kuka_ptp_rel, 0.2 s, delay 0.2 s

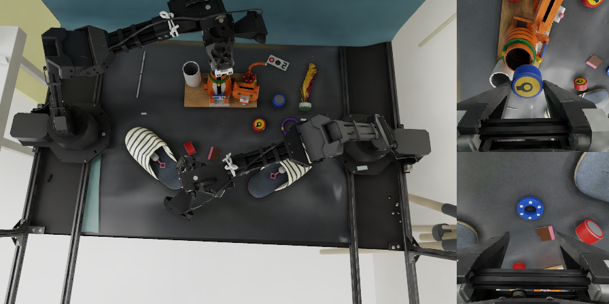R joints 19 48 -41 -10 95 -41, -130 35 68, 23 -14 -96, 51 86 0, 62. L joints 20 26 -30 0 95 4, 165 18 207, -1 3 -100, -96 -28 0, 41. Camera -269 -23 943, 23 0 -97, 4 -100 1

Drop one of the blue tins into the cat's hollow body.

R: PTP_REL {A1 -0.07, A2 0.43, A3 -0.37, A4 -0.06, A5 0.37, A6 -0.35}
R: GRIP(62.6)
L: PTP_REL {A1 0.08, A2 0.16, A3 0.81, A4 0.00, A5 -0.90, A6 0.04}
L: GRIP(28.7)
